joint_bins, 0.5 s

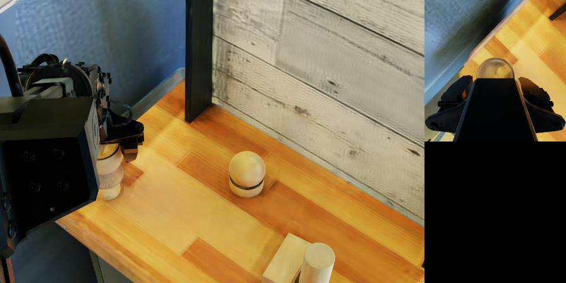R joints 44 24 15 4 30 -6, 280 272 91, 22 24 -95, 73 -68 0, 55. Camera 13 -121 671, 48 41 -78, 66 -75 0

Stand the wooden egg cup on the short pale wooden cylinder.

129 105 127 126 152 131 255
